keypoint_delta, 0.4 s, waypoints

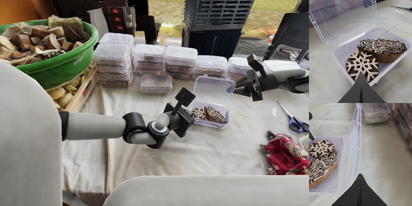R 276 375 431, -83 50 23, 26 -1 96, 0. L 125 412 344, 76 37 53, 57 0 -82, 0. Base. Camera 455, -1 71 70, 100 1 0

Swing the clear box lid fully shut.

R488485461500500504501499503 L499502499499501501499501501 B500500500
